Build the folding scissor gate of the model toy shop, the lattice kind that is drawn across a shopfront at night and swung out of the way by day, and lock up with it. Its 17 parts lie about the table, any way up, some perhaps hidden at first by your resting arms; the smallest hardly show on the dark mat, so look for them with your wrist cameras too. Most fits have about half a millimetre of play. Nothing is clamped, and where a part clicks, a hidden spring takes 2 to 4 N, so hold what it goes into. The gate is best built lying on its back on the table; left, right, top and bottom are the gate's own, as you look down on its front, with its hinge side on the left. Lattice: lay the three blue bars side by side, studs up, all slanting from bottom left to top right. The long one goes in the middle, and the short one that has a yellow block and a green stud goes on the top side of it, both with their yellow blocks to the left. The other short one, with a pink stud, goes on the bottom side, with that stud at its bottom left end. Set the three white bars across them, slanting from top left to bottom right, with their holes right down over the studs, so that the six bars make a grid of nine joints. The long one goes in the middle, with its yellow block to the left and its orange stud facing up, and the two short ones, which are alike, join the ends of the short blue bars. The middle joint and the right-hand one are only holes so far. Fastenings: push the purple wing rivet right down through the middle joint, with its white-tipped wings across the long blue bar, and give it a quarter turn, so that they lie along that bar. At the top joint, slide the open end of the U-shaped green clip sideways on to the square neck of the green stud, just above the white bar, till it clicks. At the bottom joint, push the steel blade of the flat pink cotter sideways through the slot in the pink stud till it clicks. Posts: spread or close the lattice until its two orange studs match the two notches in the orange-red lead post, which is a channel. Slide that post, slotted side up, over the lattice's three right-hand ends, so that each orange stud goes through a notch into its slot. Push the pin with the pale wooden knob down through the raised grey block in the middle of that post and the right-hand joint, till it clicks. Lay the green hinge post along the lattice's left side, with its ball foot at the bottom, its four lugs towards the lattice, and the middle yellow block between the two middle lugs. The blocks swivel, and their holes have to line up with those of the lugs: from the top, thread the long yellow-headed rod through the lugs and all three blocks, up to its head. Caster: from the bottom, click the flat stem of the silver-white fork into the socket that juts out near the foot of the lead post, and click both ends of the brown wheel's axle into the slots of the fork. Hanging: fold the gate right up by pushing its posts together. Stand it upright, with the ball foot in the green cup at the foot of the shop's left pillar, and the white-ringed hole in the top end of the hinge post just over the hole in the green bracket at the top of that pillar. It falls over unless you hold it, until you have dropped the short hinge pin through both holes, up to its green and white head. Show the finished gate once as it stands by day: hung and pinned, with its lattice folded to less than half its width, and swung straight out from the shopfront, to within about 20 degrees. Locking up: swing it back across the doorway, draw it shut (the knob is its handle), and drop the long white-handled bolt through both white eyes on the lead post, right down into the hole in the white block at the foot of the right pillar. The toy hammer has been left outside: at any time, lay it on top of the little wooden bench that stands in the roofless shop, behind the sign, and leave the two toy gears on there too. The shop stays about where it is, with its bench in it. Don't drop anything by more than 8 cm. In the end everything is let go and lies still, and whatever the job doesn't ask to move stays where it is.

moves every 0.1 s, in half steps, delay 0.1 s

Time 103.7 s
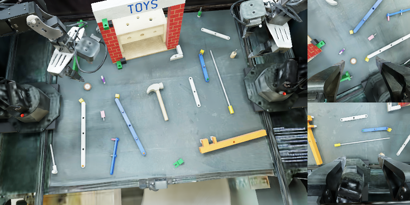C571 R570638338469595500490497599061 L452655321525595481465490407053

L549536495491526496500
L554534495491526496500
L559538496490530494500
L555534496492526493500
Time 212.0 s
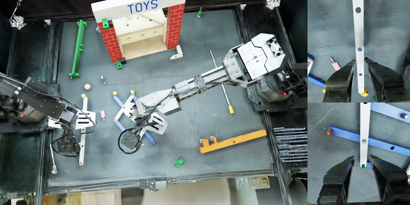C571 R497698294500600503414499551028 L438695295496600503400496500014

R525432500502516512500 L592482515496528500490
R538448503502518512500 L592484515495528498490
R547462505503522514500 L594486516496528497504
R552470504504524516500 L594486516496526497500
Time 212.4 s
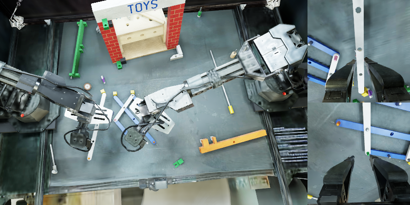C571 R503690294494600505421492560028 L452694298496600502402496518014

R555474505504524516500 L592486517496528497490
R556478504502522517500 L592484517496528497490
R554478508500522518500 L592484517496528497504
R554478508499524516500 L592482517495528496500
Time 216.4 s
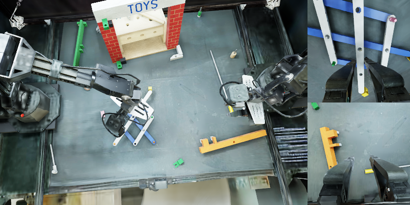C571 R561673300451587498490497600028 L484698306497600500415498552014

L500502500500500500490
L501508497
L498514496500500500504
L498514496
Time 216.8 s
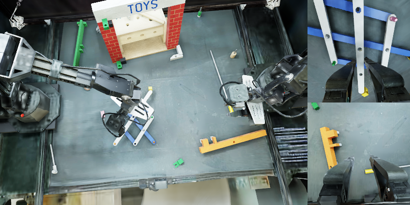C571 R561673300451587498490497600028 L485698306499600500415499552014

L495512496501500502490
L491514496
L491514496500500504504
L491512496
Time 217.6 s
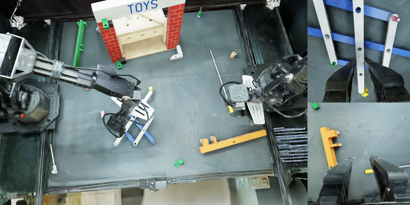C571 R561673300451587498490497599028 L484699306498600500415498552014

hold
L499500498500502500490
hold
L501498497500502500504
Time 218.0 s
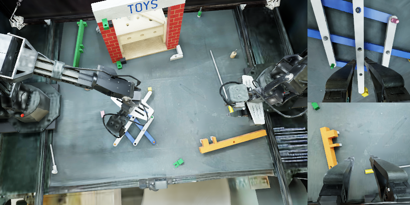C571 R561673300451587498490497599028 L484700306497600500415498552014

L500498500500500500490
L501498502500500500495
L503498501499500498495
L503498501499500498495
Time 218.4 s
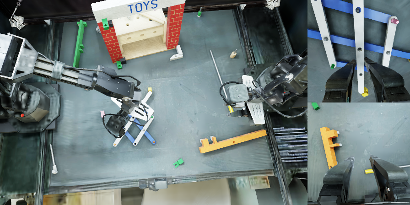C571 R561673300451587498490497599028 L484700306497600500415498552014

L501500502
hold
L500502500
L498504501
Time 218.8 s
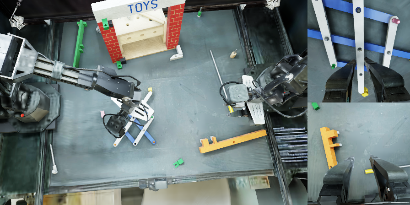C571 R561673300451587498490497600028 L484700306498600500415498552014

L498504501
L500506500
L498506501
L498508501
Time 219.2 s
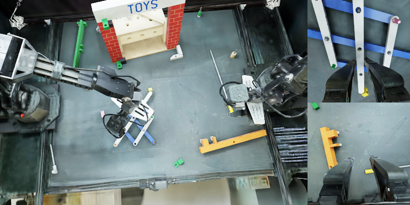C571 R561673300451587498490497600028 L484700306498600499415499552014

L498510501
L498510501
L498516501
L497522499
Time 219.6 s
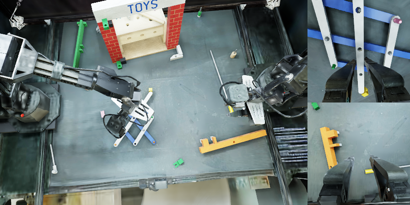C571 R561673300451587498490497600028 L485700306499600499415499552014

L496522500
L496516502
L496510502
L498508501
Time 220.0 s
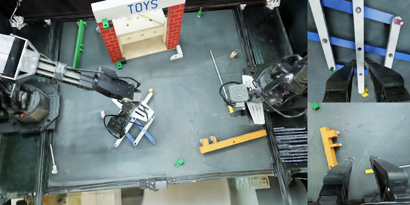C571 R561673300451587498490497600028 L485702306499600499415499552014

L498506501
L498506501
L498506501
hold
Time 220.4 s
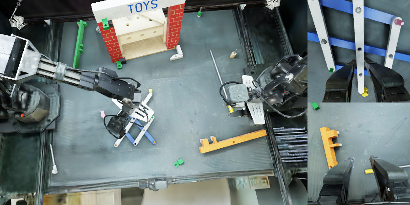C571 R561673300451587498490497600028 L484703306498600499415499552014

hold
hold
hold
L498500501501500502516
L498500501501500502516
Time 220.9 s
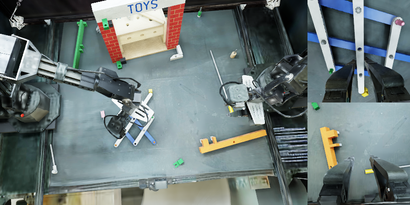C571 R561673300451587498490497600028 L484703306498600499415498552018

L500500500500500500511
hold
hold
hold
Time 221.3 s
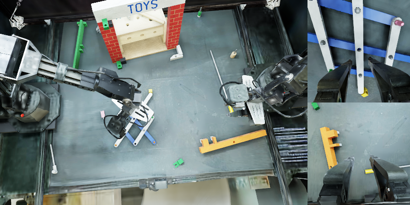C571 R561673300451587498490497600028 L484703306497600500415498552029

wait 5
L500488500
L500476500
L503458501
L507442501
L507430505502490495500
L503428510504480495500
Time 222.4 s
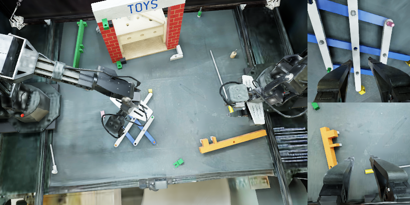C571 R561673300451587498490497600028 L482698306494600500414495551029

L501444511508468498500
L501460511509460500500
L501472511511458499500
L500478509511458499500
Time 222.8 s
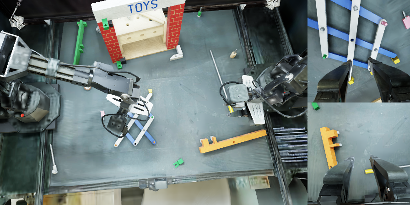C571 R561673300451587498490497600028 L480693308491600504405490529029

L499480507511460499500
L497484508512460498500
L497488511512458498500
L496488509512458498500
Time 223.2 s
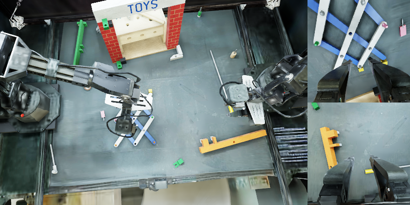C571 R561673300451587498490497600028 L478692310488599508401488502029

L497490511512458498500
L496492509515460499500
L497492511515460499500
L497492508516460496500
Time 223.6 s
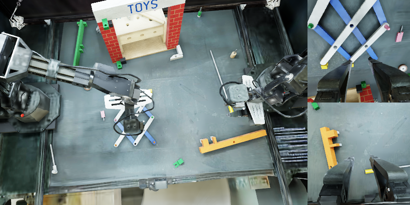C571 R561673300451587498490497600028 L475691312484598512404488474029

L496494509516460496500
L497494511516460496500
L497494511518460495500
L497492511519460493500
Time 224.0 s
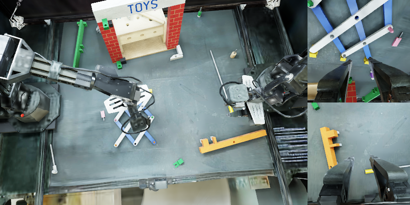C571 R561673300451587498490497600028 L473691314480597517414492449029

L497492511519460493500
L495494512519462493500
L495494512519462493500
L493494513520462492500
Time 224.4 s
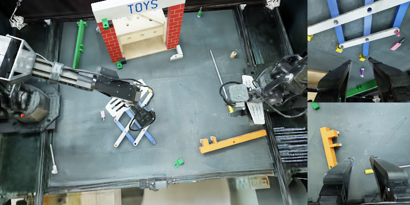C571 R561673300451587498490497600028 L471691316478595523430501428029

L492496511520462492500
L490496512520462492500
L489498513520462492500
L489498513522462491500
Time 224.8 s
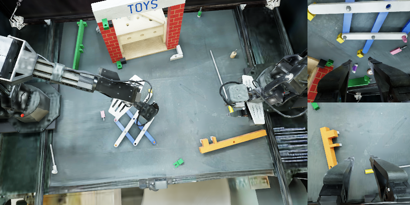C571 R561673300451587498490497600028 L470691318476593528451513414029

L489498513522464491500
L487498514524464490500
L487498514523464488500
L485498515523464488500
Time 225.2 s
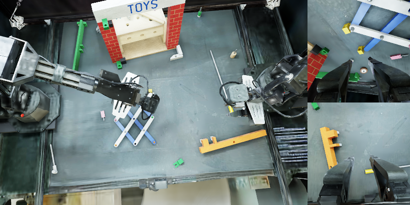C571 R561673300451587498490497600028 L468691320474591534474527407029

L487498514523464488500
L486498516525464487500
L488498515525466487500
L488498515527466486500
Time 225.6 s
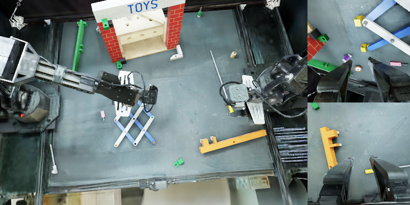C571 R561673300451587498491497600028 L466691323472588539499541409029

L487496514526466484500
L485498515526466484500
L486496516526468484500
L486496516527468483500
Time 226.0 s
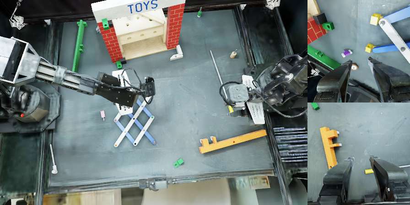C571 R561673300451587498491497600028 L464692326471584545523552418029

L488496515527468483500
L488496515528468481500
L488496515528470481500
L486496516528470481500
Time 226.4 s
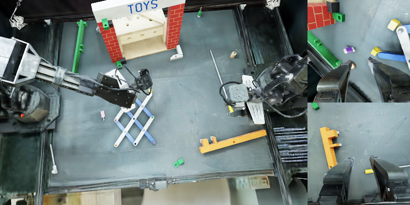C571 R561673300451587498491497600028 L463692329469580552545560434029

L486496516528472481500
L488496515527472479500
L488496515529472478500
L488494515529472478500
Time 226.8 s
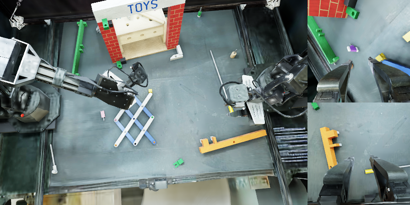C571 R561673300451587498491497600028 L461691332468575557564562455029

L486494516529472478500
L487494518528474476500
L489494517530476475500
L486494516530476475500
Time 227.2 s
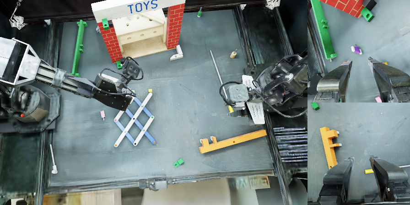C571 R561673300451587498491497600028 L458691335467570563579557478029

L488492515529476474500
L486492516529476474500
L488492515528476472500
L488490515528478472500
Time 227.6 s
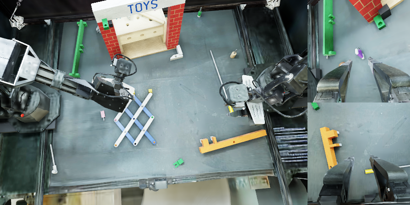C571 R561673300451587498491497600028 L456691338466565568589546501029

L488490515528478472500
L488488515530480471500
L488488515530480471500
L488488515529482469500
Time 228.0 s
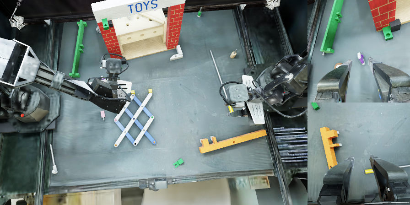C571 R561673300451587498491497600028 L454691341466559573594528521029

L490490515529482469500
L490492515529482469500
L492498511522488477500
L493504508515494485500
